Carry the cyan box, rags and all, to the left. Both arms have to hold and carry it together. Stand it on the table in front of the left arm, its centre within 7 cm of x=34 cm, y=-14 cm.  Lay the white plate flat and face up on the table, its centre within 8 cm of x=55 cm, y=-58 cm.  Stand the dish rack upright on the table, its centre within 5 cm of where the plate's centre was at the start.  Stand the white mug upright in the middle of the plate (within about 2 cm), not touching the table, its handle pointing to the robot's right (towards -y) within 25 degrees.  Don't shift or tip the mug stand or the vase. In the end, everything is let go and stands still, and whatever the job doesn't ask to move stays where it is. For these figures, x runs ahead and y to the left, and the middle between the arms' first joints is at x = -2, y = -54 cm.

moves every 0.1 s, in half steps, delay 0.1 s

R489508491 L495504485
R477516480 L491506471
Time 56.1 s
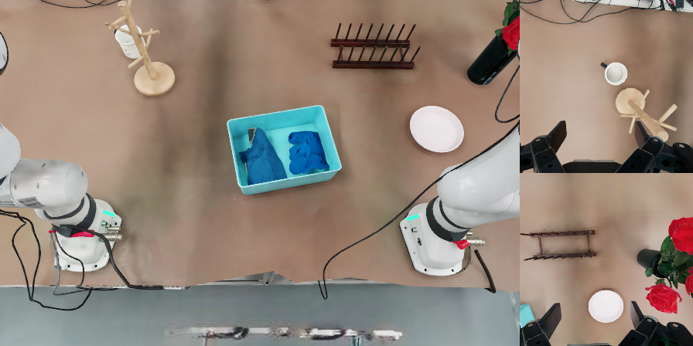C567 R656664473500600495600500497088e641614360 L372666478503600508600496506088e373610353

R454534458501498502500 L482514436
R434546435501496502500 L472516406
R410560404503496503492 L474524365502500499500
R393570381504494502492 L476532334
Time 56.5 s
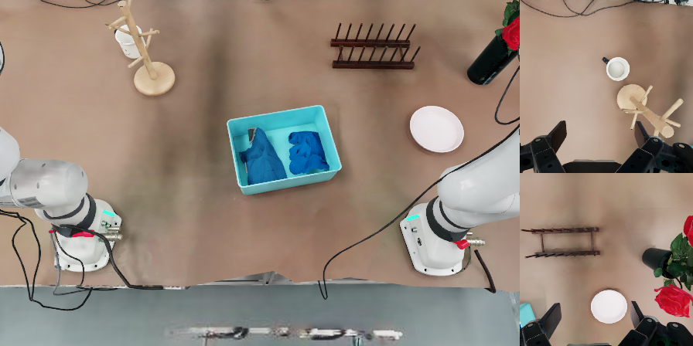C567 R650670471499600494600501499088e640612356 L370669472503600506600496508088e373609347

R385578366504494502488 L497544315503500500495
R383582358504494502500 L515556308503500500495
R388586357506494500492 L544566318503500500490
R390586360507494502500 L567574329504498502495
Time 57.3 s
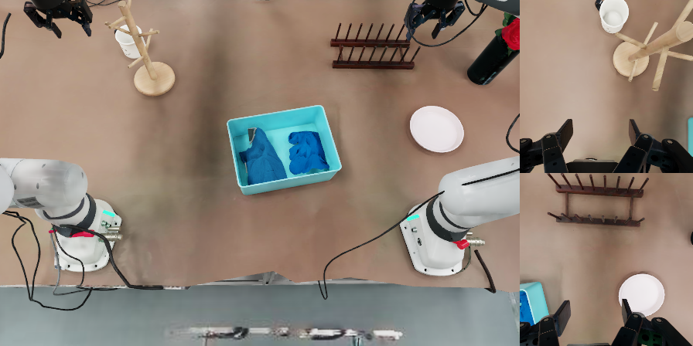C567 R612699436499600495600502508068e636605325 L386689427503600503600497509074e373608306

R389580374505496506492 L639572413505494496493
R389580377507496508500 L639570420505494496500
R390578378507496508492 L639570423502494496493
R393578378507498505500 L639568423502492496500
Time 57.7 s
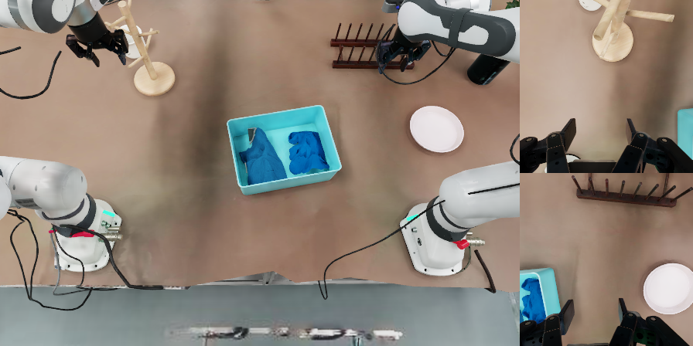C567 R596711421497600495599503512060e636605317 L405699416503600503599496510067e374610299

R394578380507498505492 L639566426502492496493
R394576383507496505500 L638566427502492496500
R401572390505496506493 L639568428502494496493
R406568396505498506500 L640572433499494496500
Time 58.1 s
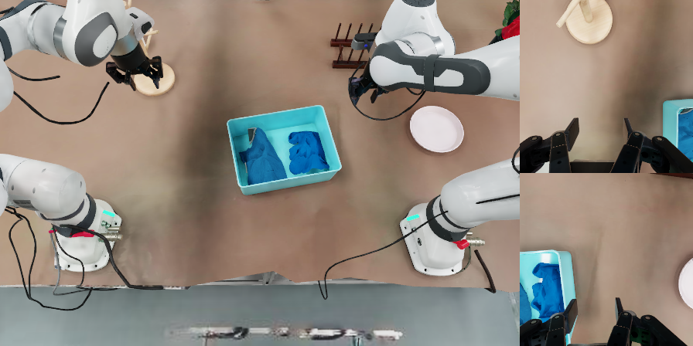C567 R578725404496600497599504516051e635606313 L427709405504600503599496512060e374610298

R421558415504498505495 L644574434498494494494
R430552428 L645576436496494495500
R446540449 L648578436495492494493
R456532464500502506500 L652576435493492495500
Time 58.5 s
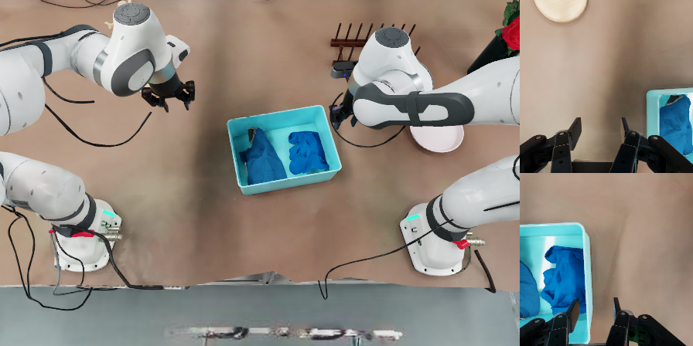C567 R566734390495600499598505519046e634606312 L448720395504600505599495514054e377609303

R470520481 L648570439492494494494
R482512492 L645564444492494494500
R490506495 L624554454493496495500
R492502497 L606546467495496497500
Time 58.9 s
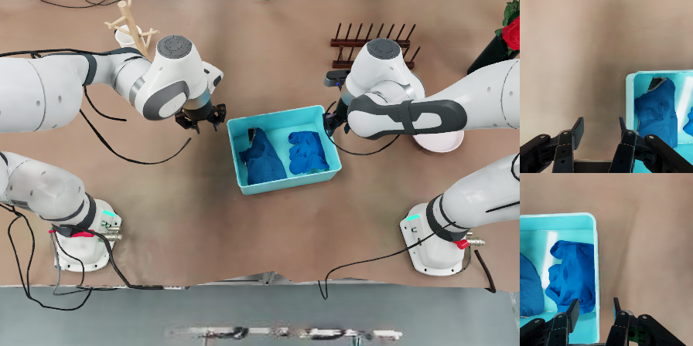C567 R563737387494600499598506519046e633606314 L468731384506600503598493516048e384607314

R492502497 L581532481
R492502497 L560522490
R495502497 L537512503
R496502495 L521504509
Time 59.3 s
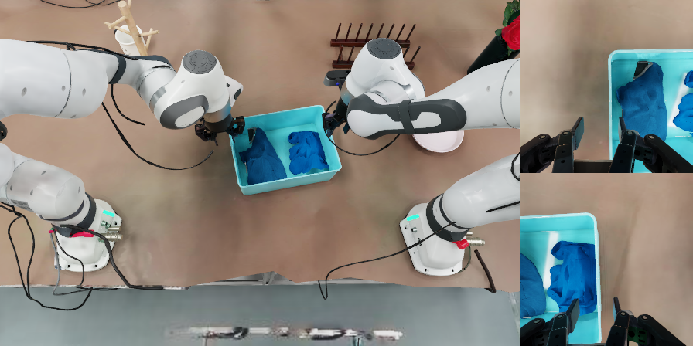C567 R562737387493600499598507518046e633606314 L479737379508600501598493517048e389607325

R497502497 L512498511
L506494510
L505494509
L505496506
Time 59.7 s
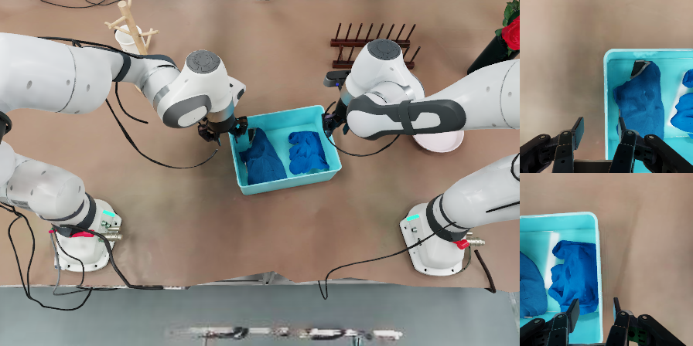C567 R562737387493600499598507518046e633606314 L481738379508600500598492518048e390607328

L504498505
hold
hold
hold
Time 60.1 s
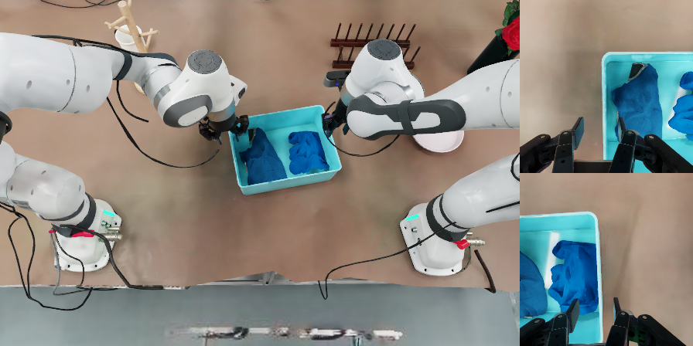C567 R562737387493600499598507518046e633606314 L481737380508600502598492518048e390607328

hold
hold
hold
hold
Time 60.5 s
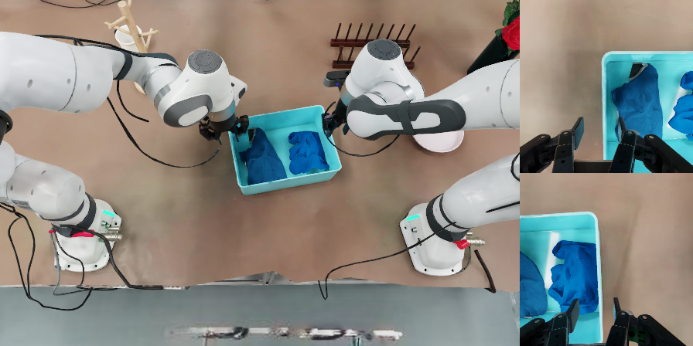C567 R562737387493600499598507518046e633606314 L481737380507600501598492518048e390607329

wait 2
R500512500 L500512500
R500526500 L504524499
R500548500499498498500 L507544496
R500564500 L512558495497498500500
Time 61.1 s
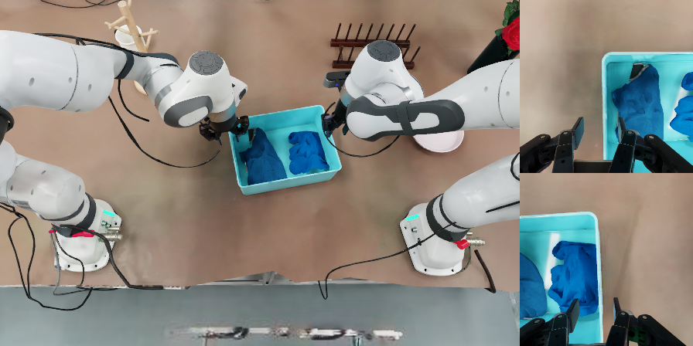C567 R562739387493600499598507518046e632606315 L481739380507600502598493518048e391608330

R498568501 L510566494
R498568501 L510568494
R500564506 L509566495
R501560507 L507562499
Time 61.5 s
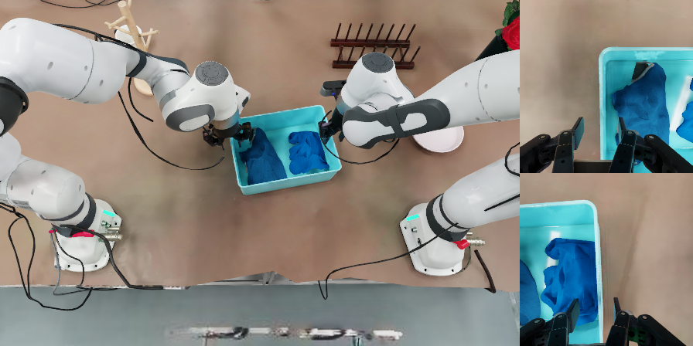C567 R561748386492600498598508518046e628606323 L483747380506600502598494518048e393609340

R505550509 L506552500
R506544510 L506544498
R508528509503496497500 L506526495
R508514509503496497500 L506512495
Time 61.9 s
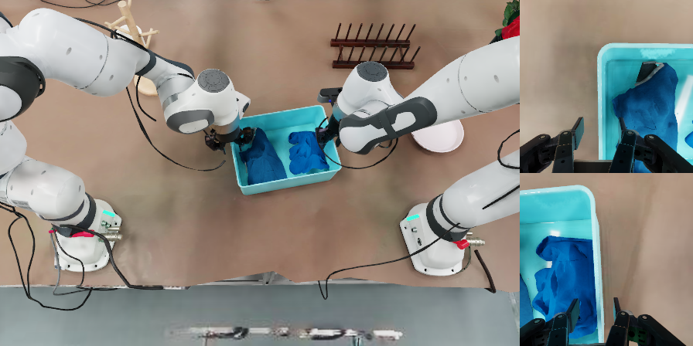C567 R560756385492600497598509517046e624607331 L483755380507600500598493519048e395612349

R509504511503496497500 L505504496
R509498511505496496500
R509498511505496496500
R509498511503496495500
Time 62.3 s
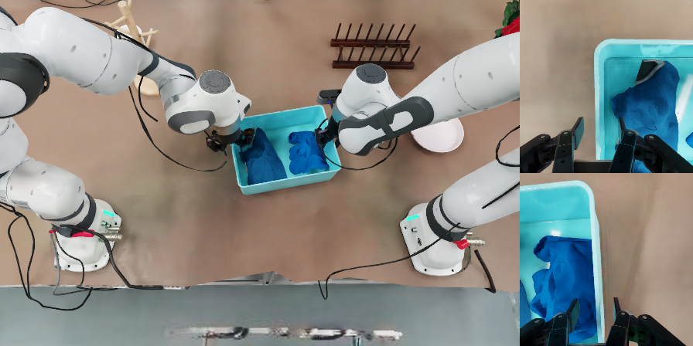C567 R560757385491600497598509517046e623607333 L484756380507600500598493519048e396613350

R509498508502496496460 L499500498503500500460
R507498505502498499460 L497498500503500500460
R504498502502498499460 L497498500503500500460
R503498500500498500472 L496498501503500500467
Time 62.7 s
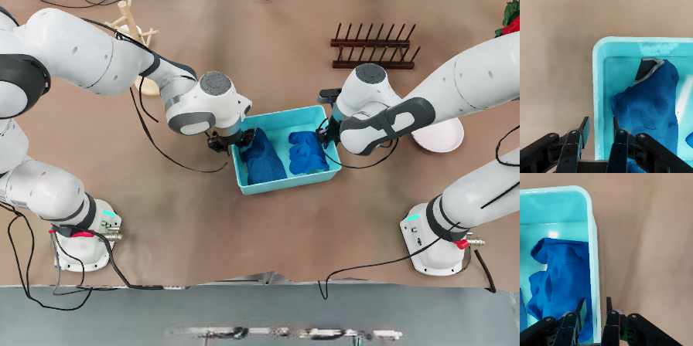C567 R561757387493600499598507518021e623607333 L484756379507600500598493519026e397613350

R502498499500498500487 L494498502503500500481
R500496500500500500495 L498496501502500499493
R499496498500500500495 L500496500502500499495
R499496498500500500495 L500496500502500499495
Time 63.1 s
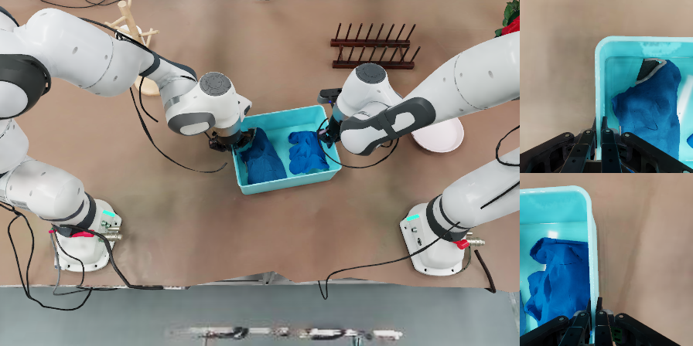C567 R561758387493600499598507518005e623607333 L484757379507600501598493519006e397613350

L500496500502500499495
L500496500
L500496500
L500496500
L500496500
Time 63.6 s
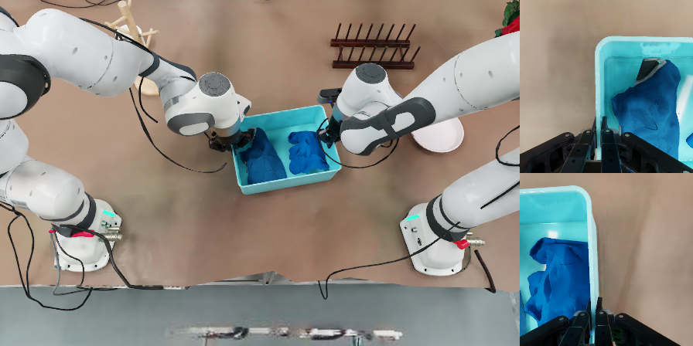C567 R561758387493600499598507518005e623607333 L484757379507600501598493519006e397613350

R499486498 L500484500
R499474498 L500472500
R499454498 L500454500
R499440498 L499438498
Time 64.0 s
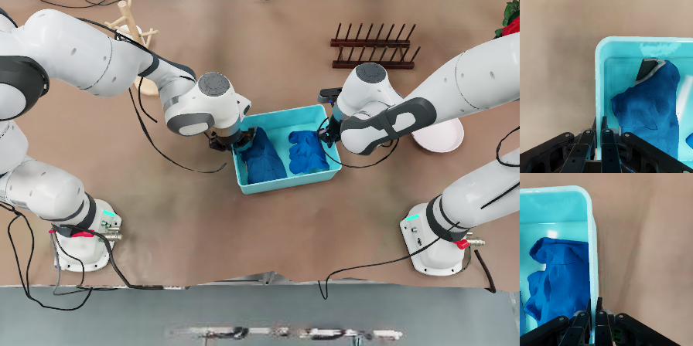C567 R561756387494600499598507519005e624607332 L484755380508600502598492519006e396612348

R496440498 L494438500
R495446497 L493444501
R493464495 L493462498
R493482492 L493478498
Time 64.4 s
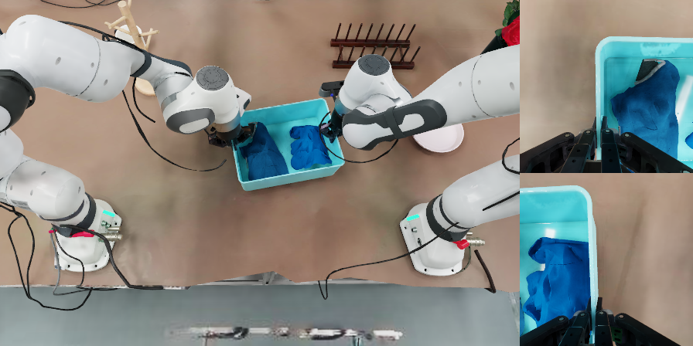C567 R562749388495600500598505519005e627606324 L484748380508600503598491520006e394610342

R493494492 L495490497494502502495
R495500491494502502495 L495496497493502504495
R495500491494502502495 L495498497491502502495
R495500491494502502495 L495498497491502502495
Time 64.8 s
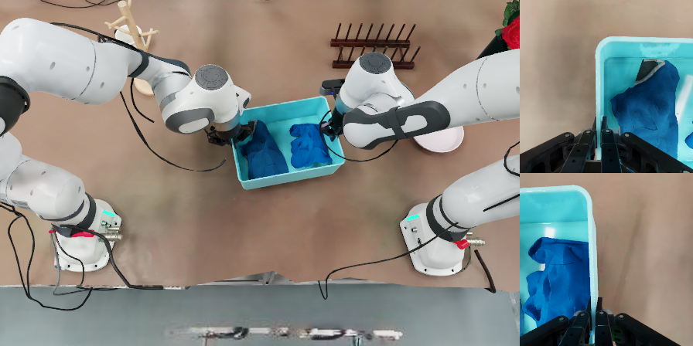C567 R562747388495600501598505519005e628606322 L484746380508600504598491519006e393609339

R495500494 L496498498494502502495
R496498501 L497496500
R497498503
R497498503
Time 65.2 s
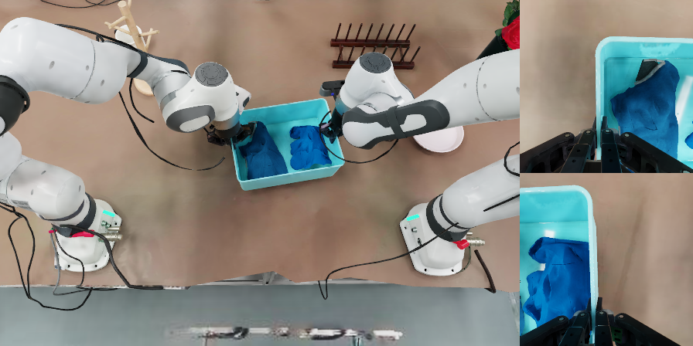C567 R561747386494600499598506518005e628606322 L484746380508600502598492518006e393609339

R497500503
R497500503
L499502498
L499502498
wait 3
R481500503 L483502504
R467500505500502500495 L467502507498502501495
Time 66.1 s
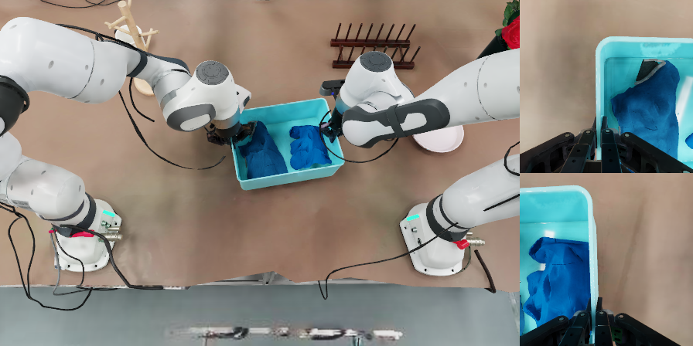C567 R561747386494600499598507519005e628606323 L484746380507600501598493519006e393609339

R440500504500504500495 L441500517500506500495
R417502505500508500495 L417500523503508500495
R419504504502508499495 L417498523506508500495
R410506506500508497495 L410496527507508499494
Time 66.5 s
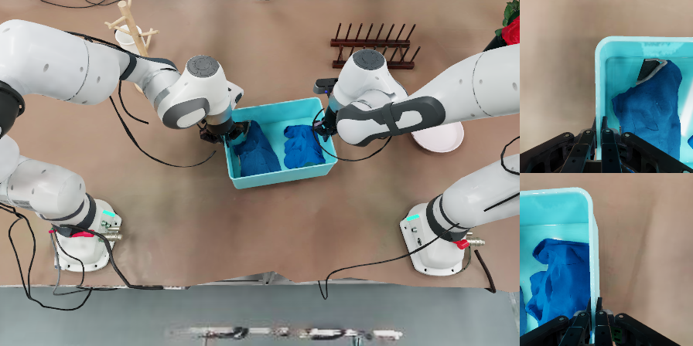C567 R553746387492600499598508516005e626606326 L475746382507600498598494516006e391608334

R407506508500508497495 L406494528507508499494
R404506508500508497495 L403494531507508499494
R400508509502508499495 L400494531508508501494
R400510507500508497495 L398494529508508501494
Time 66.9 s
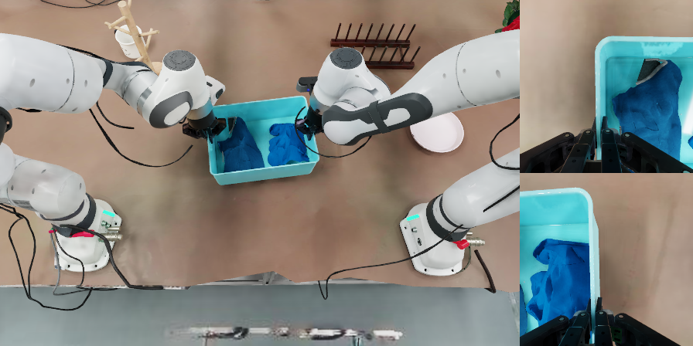C567 R542745387492600499599508513005e622607333 L464746385507600497599493513006e388607327

R402510505499508498495 L402494526508508501494
R400508504499508498495 L399494526506508500494
R399508502499508498495 L399492526506508500494
R400508504500508497495 L402492526507508499494
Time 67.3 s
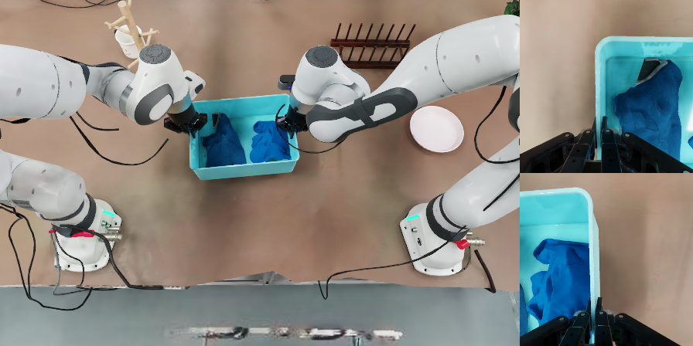C567 R528745389492600499599508509005e616610341 L450745389507600497599493509006e385607320

R400508504500508497495 L400494528507508499494
R399510505500508497495 L400494528507508499494
R402510505500508497495 L402494526507508499494
R400510507500510497495 L402494526507508499494
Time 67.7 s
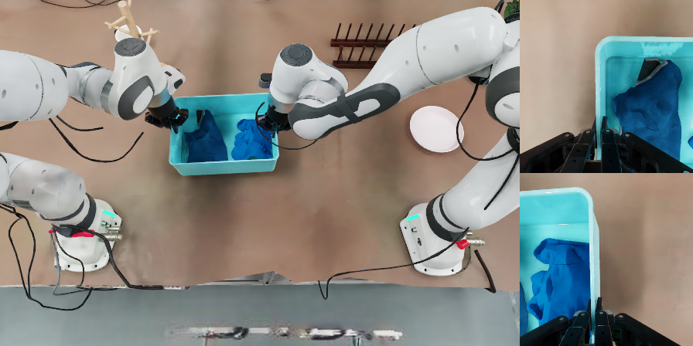C567 R514744389492600499600508505005e610614348 L436745393507600497600493505006e381607315

R399510508500510497495 L400494531508508501494
R400512509500510497495 L401492532508508501494
R398512511502510499495 L398492532507508502494
R396512510502510499495 L397492533508510503494
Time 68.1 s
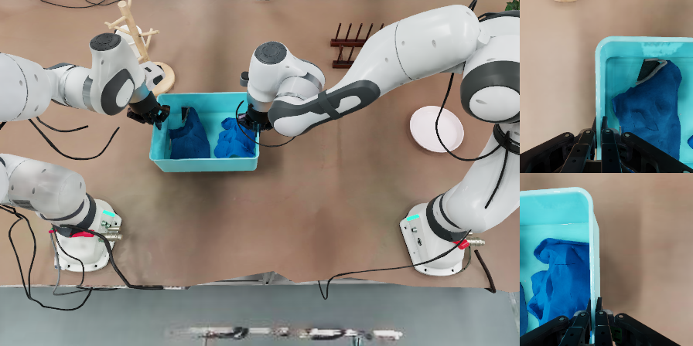C567 R500743389492600499600508501005e603619354 L423745396509600497600491501006e379607312

R397514509503510497495 L398492535508510503494
R396514510503510497495 L395492535508510506495
R393514510503510497495 L394492536508510506495
R396514510502510499495 L395492535508510506495
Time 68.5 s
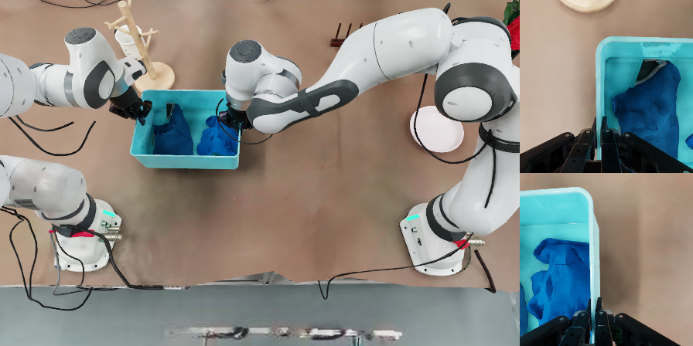C567 R486743390492600499600507497005e595626357 L410744400510599496599490498006e377607311

R393516510502510499495 L395492535508510506495
R391516512502510499495 L392492534508512506495
R394516512503510497495 L395494535508512506495
R391516512503512497495 L394494536508512506495
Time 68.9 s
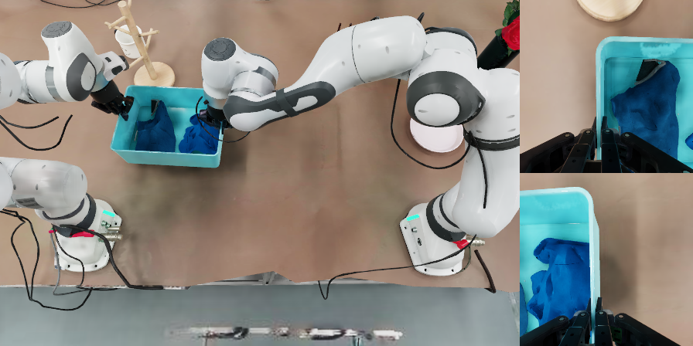C567 R472743390492600499600507493005e586635359 L396744404510599496599490494006e376607311

R391518512503512497495 L394496536507512508495
R403518512503512497495 L404496535507510508495
R410530514502510499495 L412506536507510508495
R419538517502510499495 L421516536504510507495
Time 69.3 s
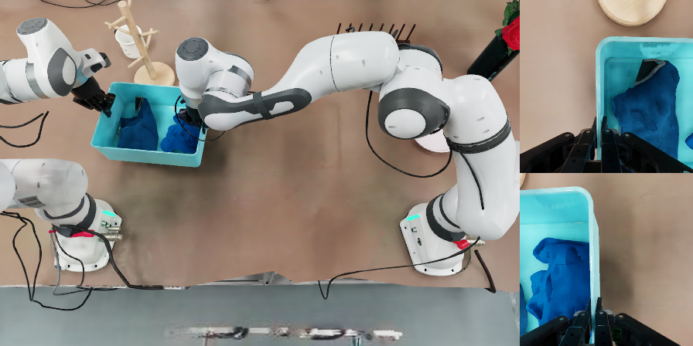C567 R459742390493600499599507490005e576646359 L383743406510599497599489490006e376607312

R441540517503510500495 L442518534504508507495
R459552517504508499495 L459534532504508507495
R475560516504508499495 L476544531504508507495
R485560516504506499495 L485548529504508507495
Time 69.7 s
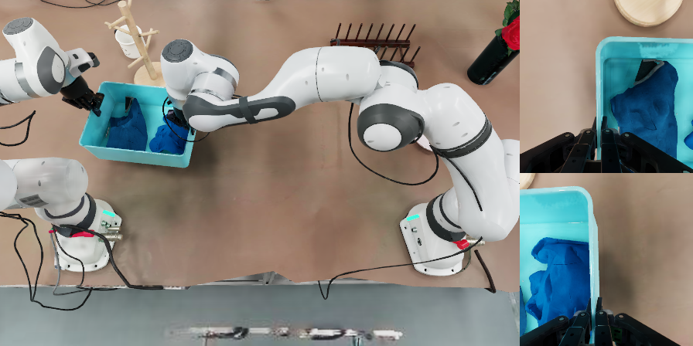C567 R451745391493600499599507488005e570657358 L375745408510599498599490489005e375606315

R489558512504506499495 L490546525504506507495
R490552513504506499495 L491540523504506507495
R492546512506506500495 L493536522505506506495
R493540514506506500495 L493530522505506506495
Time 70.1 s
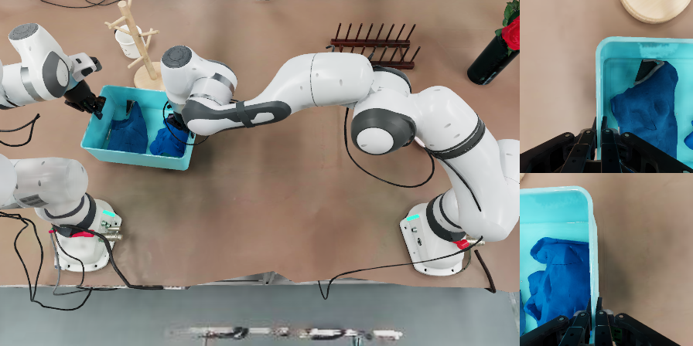C567 R450751391493600498599507488005e568661358 L374750408509600497599490488005e374606321

R495538512507506499495 L494528521505506506495
R495538512507506499495 L496530520504506505495
R496538511507506499495 L496530520504506505495
R498534513507504499495 L496526520504506505495
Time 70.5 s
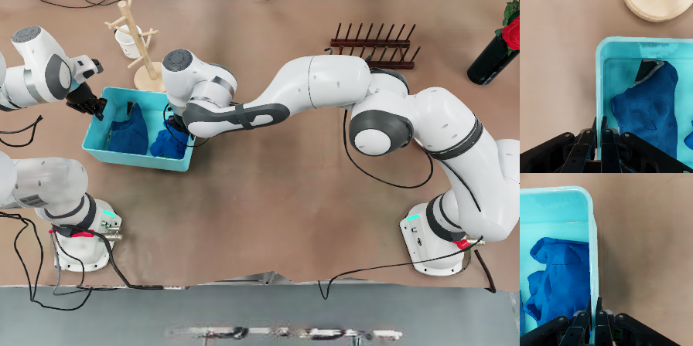C567 R449754391493600498599507488005e568662358 L374753408509600497599491488005e374606324

R498528513507504499495 L497522518504504505495
R499522514506504498495 L497516518504504505495
R499520514507504499495 L498514520504504505495
R499518514507504499495 L498512520504504505495
